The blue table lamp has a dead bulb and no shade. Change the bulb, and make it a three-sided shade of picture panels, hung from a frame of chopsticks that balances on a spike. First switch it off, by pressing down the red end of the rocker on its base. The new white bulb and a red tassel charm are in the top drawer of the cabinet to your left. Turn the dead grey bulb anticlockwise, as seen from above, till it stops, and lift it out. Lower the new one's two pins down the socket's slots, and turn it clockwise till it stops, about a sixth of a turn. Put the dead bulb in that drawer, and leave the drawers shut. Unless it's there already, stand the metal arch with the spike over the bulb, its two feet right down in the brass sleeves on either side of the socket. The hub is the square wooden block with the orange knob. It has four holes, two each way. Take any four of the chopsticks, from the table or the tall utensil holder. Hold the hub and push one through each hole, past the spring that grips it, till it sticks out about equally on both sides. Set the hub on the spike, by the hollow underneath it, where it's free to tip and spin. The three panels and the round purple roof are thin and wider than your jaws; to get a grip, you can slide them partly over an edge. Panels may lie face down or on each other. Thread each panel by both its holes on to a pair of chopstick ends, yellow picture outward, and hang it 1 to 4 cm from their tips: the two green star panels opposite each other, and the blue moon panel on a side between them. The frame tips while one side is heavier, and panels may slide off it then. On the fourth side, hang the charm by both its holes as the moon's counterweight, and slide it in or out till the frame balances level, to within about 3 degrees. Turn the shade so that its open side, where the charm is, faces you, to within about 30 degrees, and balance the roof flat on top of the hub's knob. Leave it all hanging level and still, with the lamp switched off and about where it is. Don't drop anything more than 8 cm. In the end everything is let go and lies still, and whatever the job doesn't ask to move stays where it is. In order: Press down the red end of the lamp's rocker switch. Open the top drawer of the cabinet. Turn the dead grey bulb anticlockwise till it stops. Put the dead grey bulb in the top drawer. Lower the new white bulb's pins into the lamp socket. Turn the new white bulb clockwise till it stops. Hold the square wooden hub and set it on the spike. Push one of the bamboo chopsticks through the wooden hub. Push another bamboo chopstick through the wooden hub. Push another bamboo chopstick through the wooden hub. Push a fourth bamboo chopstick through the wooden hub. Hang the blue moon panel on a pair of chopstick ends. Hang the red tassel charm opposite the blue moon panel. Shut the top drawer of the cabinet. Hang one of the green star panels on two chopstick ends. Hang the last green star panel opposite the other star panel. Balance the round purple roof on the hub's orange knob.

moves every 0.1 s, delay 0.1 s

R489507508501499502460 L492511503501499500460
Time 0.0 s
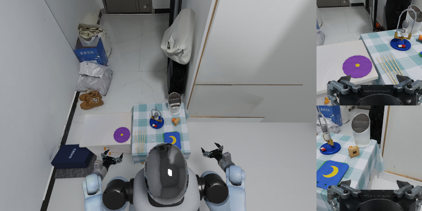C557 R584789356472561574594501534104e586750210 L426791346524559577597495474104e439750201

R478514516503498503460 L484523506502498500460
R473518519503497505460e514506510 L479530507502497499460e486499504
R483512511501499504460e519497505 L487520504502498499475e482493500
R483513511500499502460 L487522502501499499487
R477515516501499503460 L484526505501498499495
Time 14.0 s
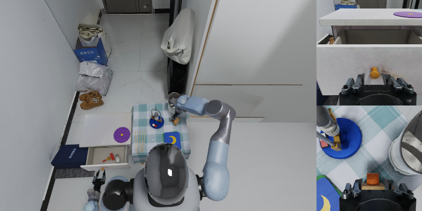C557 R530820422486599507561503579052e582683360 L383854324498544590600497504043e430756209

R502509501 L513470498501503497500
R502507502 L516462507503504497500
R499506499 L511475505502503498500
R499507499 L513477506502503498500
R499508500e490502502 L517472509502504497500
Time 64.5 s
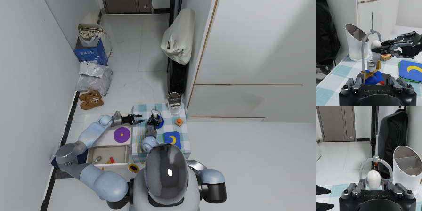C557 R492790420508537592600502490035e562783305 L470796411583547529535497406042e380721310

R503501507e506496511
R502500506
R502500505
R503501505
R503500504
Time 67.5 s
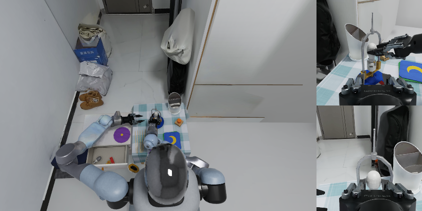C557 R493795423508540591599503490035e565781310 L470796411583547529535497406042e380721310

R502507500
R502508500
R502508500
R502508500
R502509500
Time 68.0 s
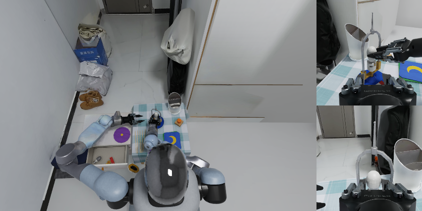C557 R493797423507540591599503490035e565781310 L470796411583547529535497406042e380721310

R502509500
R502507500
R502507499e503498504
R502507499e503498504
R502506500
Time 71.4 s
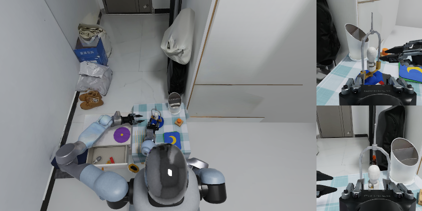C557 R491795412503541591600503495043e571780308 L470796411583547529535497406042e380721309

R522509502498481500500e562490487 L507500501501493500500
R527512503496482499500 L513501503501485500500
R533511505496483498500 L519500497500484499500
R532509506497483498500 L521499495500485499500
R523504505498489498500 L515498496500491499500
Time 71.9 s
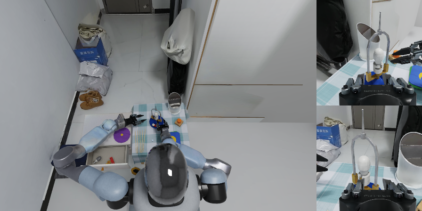C557 R504802414474547584596502528043e600772305 L474796414574547549556499417042e378721305

R524505504497490498500 L515498495500491499500
R524507502496486498500 L511499502501486499500
R531506507497491496500 L515499495500491499500
R528506505496490497500 L515500495499491499500
R529509502495486497500 L514497501500487499500e504515498
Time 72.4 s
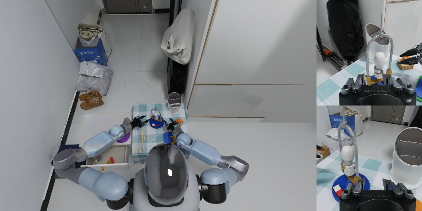C557 R514806414459554574588501547043e619758305 L478796415563546563571499430042e378724303

R533507506496491496500 L515498497500490499500e504515499
R529506504496491496500 L515498496500490499500
R529508500494487496500 L513498499500487499500
R533508504496491495500 L516498496499491499500
R531507505496491496500 L515499496499490499500
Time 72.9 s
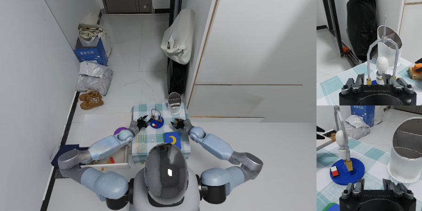C557 R530810416451563561577499563043e630744306 L485796415549546574584498446042e382731305

R528510499494488496500 L511498500500487499500
R534509504495491495500 L516498496500491499500
R527507503496493496500 L512498497500492499500
R521507500496493497500 L508498500500492500500e512518505
R521505502497494498500 L509499498499493499500e512517504
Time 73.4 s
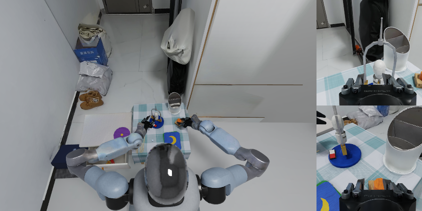C557 R540814415445570545564502576043e633737308 L488796416534546582593498463042e387738310

R517504502498495498500 L507498499499494499500
R514504501498496498500 L505498499500495500500
R511503501498497499500 L505498499500497500500
R507501502 L503500498
R504501501 L503499499500496499500
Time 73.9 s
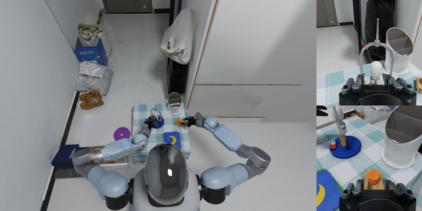C557 R546816416443573539559503580043e634734309 L490795416528546584595498469042e392743312

L504499500500493500500
L509499498500493499500
L508499499500494499500
L507500499499493500500
Re501494503 L503499500499496500500
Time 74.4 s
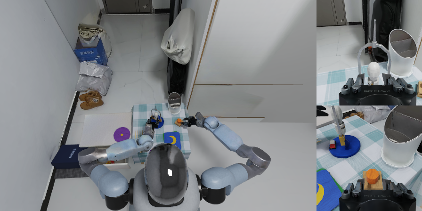C557 R546816415443573539559503580043e634734309 L492795416517546587598498482042e397748315

Re501495503 L503499500
L498500501e500503497
Le501504497
hold
hold
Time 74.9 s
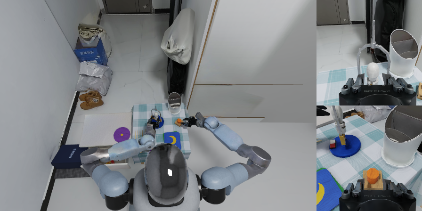C557 R546816415443573539559503581043e634733310 L493795416517547587598497482042e399750315

hold
hold
R500499501500500500518 L501503505501499500500
R500499501500500500518 L501505510501498500500
R500500500500500500513 L501505507
L500504507
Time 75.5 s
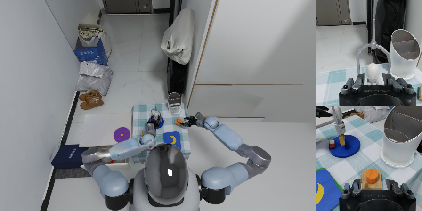C557 R546816416443573539559503580059e634733310 L494796418516546587599497484042e401751316

L501504508
L501503508
L500501507
L500500505
L500500505
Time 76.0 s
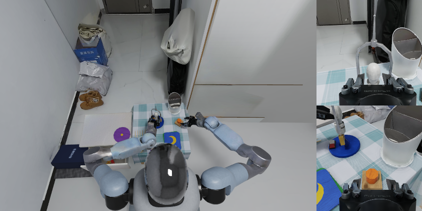C557 R546816416443573539559503580060e634732310 L494798421515546587599498484042e402751317

L501500506
Re501495503 L501501507
Re501494503 L500500505
L500499503
L500498502
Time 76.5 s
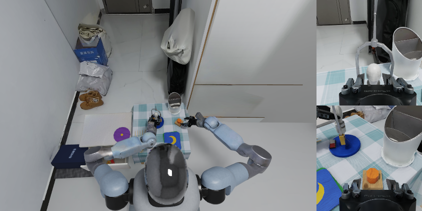C557 R546816415443573539559503581060e634731311 L494799423516546587599498484042e403752318

L500498502
L500498501
L500498501
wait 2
L500499501500500500460
L500499500500500500460
L500500500500500500467
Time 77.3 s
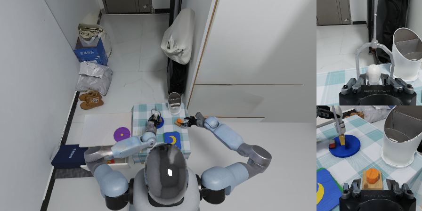C557 R546816415443573539559503580060e634731311 L494799423516546587599497484034e401750318

L500500500500500500467
L500500500500500500467
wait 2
L500500500500508500490
L501500500500516500490
L499499500500519501490
L498499499500519501490
L498500500500519501490
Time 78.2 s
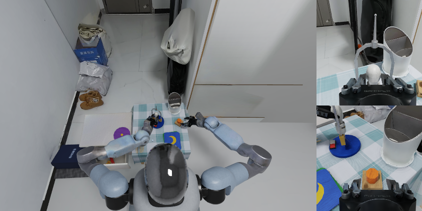C557 R546816415443573539559503580060e634731311 L495799423537546580591497459034e394744315

L498500500500518501490e484485491
L498500501500518501490e488488493
L498500501500518500490
L497500501500511500490
L497500502
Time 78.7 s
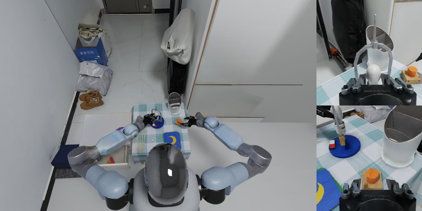C557 R546816415443573539559503580060e634731311 L496799422560547565575497434034e388737312

L498500501
L498500501
L498500501
L498500501
L498500501
L498500501
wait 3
L499500501500499500514
L500500501500499500508
L500499501500498500506
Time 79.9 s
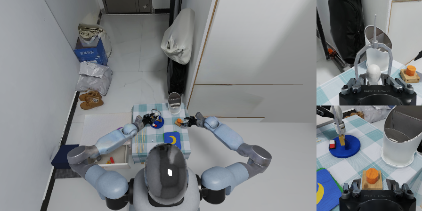C557 R546816415443573539559503580060e634731311 L495799423559547566575498434041e388736312

L503499499
L503500499500494500500
L503500499500488500500
L504500497500485500500
L505500496499484499500
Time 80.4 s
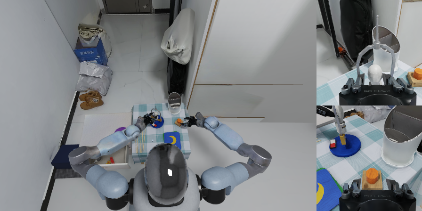C557 R546816415443573539559503580060e634731311 L494798424547547575585499447041e390740313

L505500496499483499500
L505500496500482499500e523530501
L505500496500482499500e527532501
L505501496499482499500
L505501497499490499500
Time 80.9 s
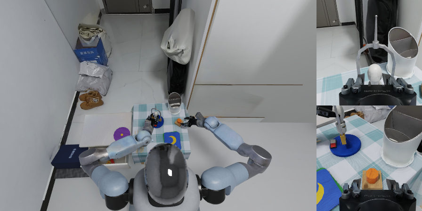C557 R546816415443573539559503580060e634731311 L493798424520547586598499478041e399750314

L505501497
L502502498
L503502498
L503501498
L503501497
L504501497
L504501497
L504501497
L504501497
L504502497
L503501498
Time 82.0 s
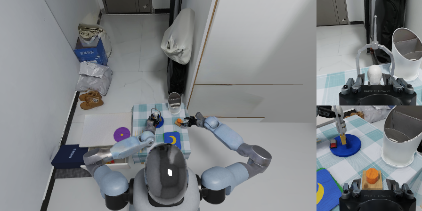C557 R546816415443573539559503580060e634731311 L494798424518547587598498480041e402754315

L502500498
L502500499
L502500499
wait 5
L501500499500501500460
L501500499500500500460
L500501500500500500467
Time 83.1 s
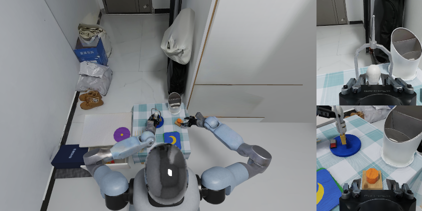C557 R546816415443573539559503580060e634731311 L494798423519547586598498480034e402754315

L500501500500500500467
L500501500500500500467
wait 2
L500501499500508500490
L500501499500517500490
L498500500500520500490
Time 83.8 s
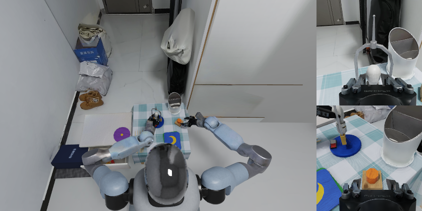C557 R546816415443573539559503580060e634731311 L495799423529546584595497469035e399750314

L498500500500519501490
L498500500500519501490
L498501500500519501490e486484494
L497501501500519501490e490487496
L496501502500518500490
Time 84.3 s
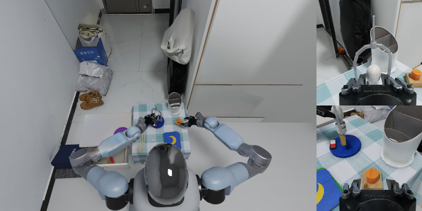C557 R546816415443573539559503580060e634731311 L496798422556547568578498437035e389741311

L496501503500510500490
L495501503
L496500503
L496500503
L496501503
L496501503
L496500503
L496500503
L496500503
L496501503
L496501503
L496500503
L496500503
L496501503
L496501503
L496500503
R496504503 L498500501500500500514
R492509506 L500500500500500500509
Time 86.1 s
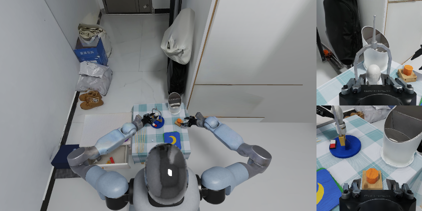C557 R546816416444573539559503580060e634732311 L496798422563546562571497430035e387738310

R488512507500499500500 L494496494500500500507
R489513507 L488491487
R490513508 L481486480
R490513507500499500500 L479483477
R494508505 L478488473498494500500
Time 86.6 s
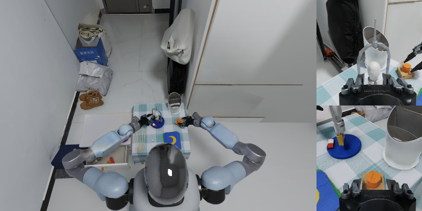C557 R541822419443573538558503581060e630736315 L489794416562547563572497430042e382734304

R499503502 L478494471496489500500
L489499474496492500500
L489505476496492500500e493501480
L485510474496490501500e494502478
L484514469495489501500
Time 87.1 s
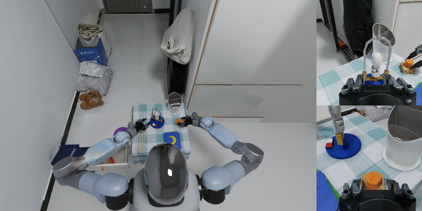C557 R540823419443573538558503581060e629737316 L479795404549552570584494446042e377730293

L486515470496489500500
L487516470496490500500
L486521468494490501500
L492512480497494500500
L493512480497494500500
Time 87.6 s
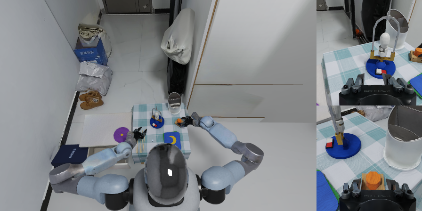C557 R540823419443573538558503581060e629737316 L472802391536557574592492462042e375730286

L487517476496490501500
L487522469495489501500
L494514479497495500500
L494513480497494500500e501507490
L487516477496490501500e502510489
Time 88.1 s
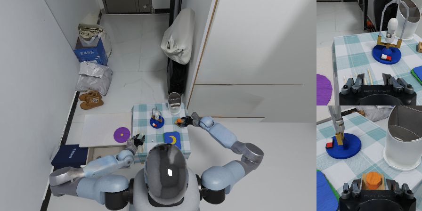C557 R540823419443573538558503581060e629737316 L465809382523561576597493477042e375732282

L488522469495489501500
L494512481497494501500
Re501495503 L495513480496494501500
Re501495503 L489516477496490501500
L490520472496490501500
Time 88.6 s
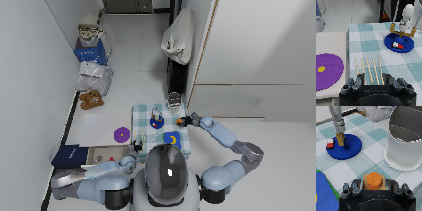C557 R539823419442573538558503582060e629736317 L458818371508566574600494494042e376736279

R503500500 L494514480497494501500
R502500500 L496511484497495501500
L495509487498494501500
L496509486498495500500
L496508488498496500500e503507492
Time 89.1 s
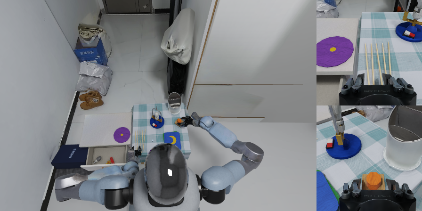C557 R540823419443573538558503581060e629736317 L455823363499570572600496505042e378741277

L496507490498497501500e503507492
L498505493499497501500
L497504495
L498504495499498500500
L497505494
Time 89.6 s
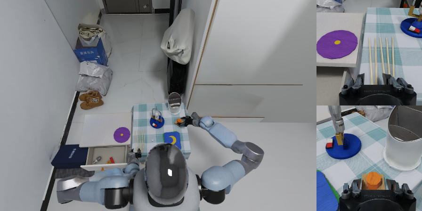C557 R540823419443573538558503581060e629735317 L454826359495571570599497510042e379743275

L497504495499498500500
L497504495
L499503497
L500502498
hold
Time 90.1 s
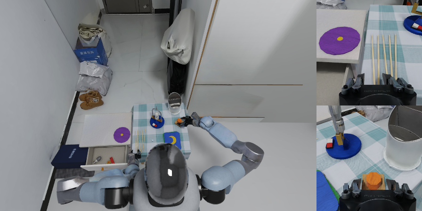C557 R540823419443573538558503581060e629735317 L453827358494571570599497511042e380743275

hold
L500503499500499500469
L500505499500499500469
L500506499500499500477
L500506499500500500493
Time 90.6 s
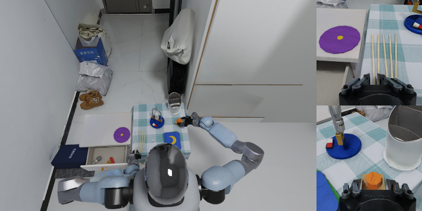C557 R540823419443573538558503581060e629735317 L453828358493571570599497512013e380744275

L500506499
L500505499
L500503499
hold
hold
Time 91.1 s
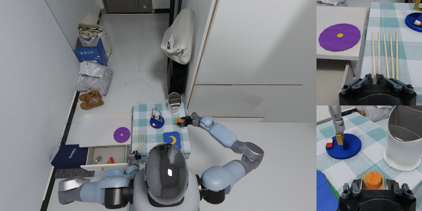C557 R540823419443573538558503581060e629735317 L453830357493571570599497512012e381745275

hold
L501502500
L501504500
L501504500
L500504500
L500503500
L500504500
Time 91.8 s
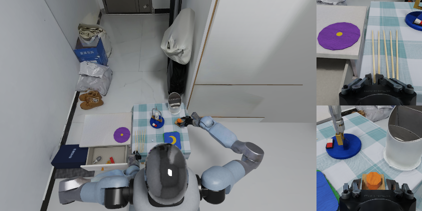C557 R540823419443573538558503581060e629735317 L453832357493571570599497512012e381746275

L501504500
L500504499
L500500500
hold
L500499500
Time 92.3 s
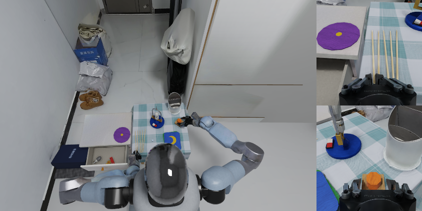C557 R540823419443573538558503581060e629735317 L453832358494571570599497512011e381746275

hold
hold
hold
hold
R500500500500500500460 L499500500501500500489
R500500500500500500460 L499501500501500500489
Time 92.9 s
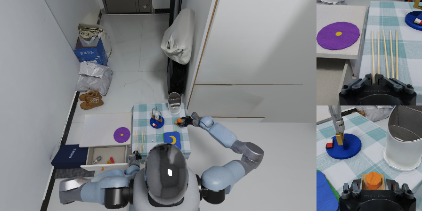C557 R540823419443573538558503581051e629735317 L453832358494571570599497512006e381746275

R500500500500500500460 L500502499500500500495
R500500500500500500469
R500500500500500500470
R500500500500500500470
hold
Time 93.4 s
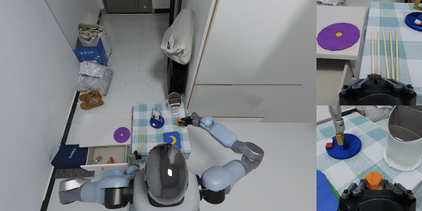C557 R540823419443573538558503581032e629735317 L453832358494571570599497512002e381746275

hold
L500502499500500500514
L500503499500500500508
L500505499500500500506
L501505499
L500505498
L500505497
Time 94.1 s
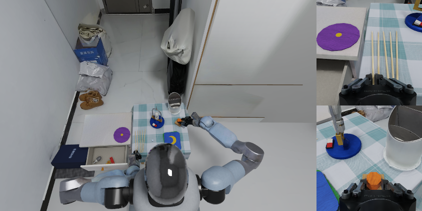C557 R540823419443573538558503581032e629735317 L453832359494570571599496512010e381746275

L499505497
L499505497
L499505497
L499505497
L499505497
L499505497
L499505497499500500491
L499506497499500500490
L498506496498500501495
L498505496
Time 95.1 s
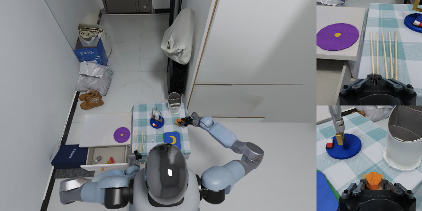C557 R540823419443573538558503581032e629735317 L454832359494570571599496512003e381746275

L498505496
L497505496
L497505496
L498505496
L498505496
L498505496
R500488500 L499498498499500500498
R500475500 L500491500500500500498
R497468501503492500490 L500478500
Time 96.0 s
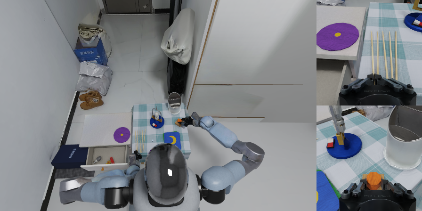C557 R541820419443573538558503581032e630734317 L453832358494571570599497512003e380744275

R493469499504484500490 L501466502
R493473496503481499490 L504470504498506497498
R493475495503482499490 L506479505494513495498e482463495
R488476493503482499490 L506484511493514493498
R484477490503481499490 L509486516493512492498
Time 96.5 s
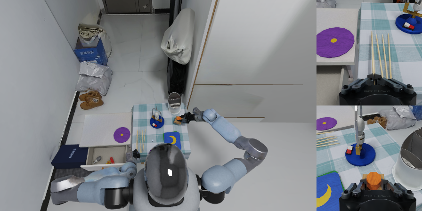C557 R536806414434572522530498596032e630728321 L456823358509577563599490498003e375734274

R481476488503481500490 L513489518493512491498
R481477487503482500490e493499511 L514491520494511490498
R480479485504481499490e492501512 L513493519494510490498
R477478484504481500490 L514494517493509489498
R477478483503481500490 L513493515494509488498
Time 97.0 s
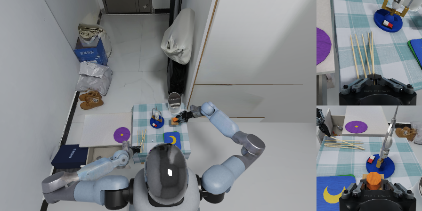C557 R526795405431572502495493600032e627726327 L466820363537581546593468481003e372726276

R478479483503481500490 L512492513495509488498
R478481482503481500490 L509492507494508488498
R477481482504481500490 L508490504494508487498
R476481481504481500490 L505487500495508486498
R476481481504481500490 L502485498496508486498
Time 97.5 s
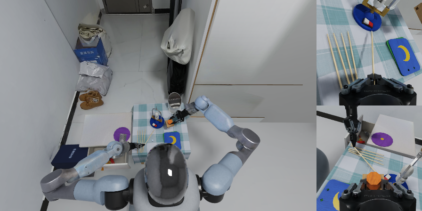C557 R516786394434573482462488592032e621724335 L474815363563572529577443471003e372724277

R476482480504481499490 L498482494496508487498
R476483480504481499490 L496479491496507486498
R475482480504481500490 L493474488497507486498
R476482480504481500490 L491473485497507486498
R486489489503489500490e490482514 L490472484498506486498
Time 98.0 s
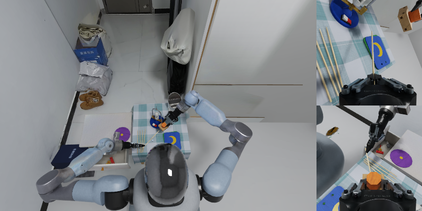C557 R504777383443575466433482572032e613721343 L474802356584553514554423466003e370719275

R495496498501497500490e498480507 L491475485499505488498
R503501502 L492481486499504491498
L494485488500503493498
L495488490500502494498
Re501486502 L496491491500501495498
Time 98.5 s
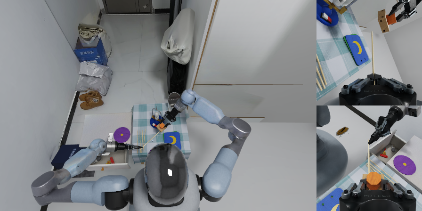C557 R503776382444575465431482570032e611716346 L471791349593537507537415463003e369714272

Re501483503 L497493493500501496498
R502501502 L498495494
L498495495501501498498
L499495495501501497498
Re501488501 L499496495
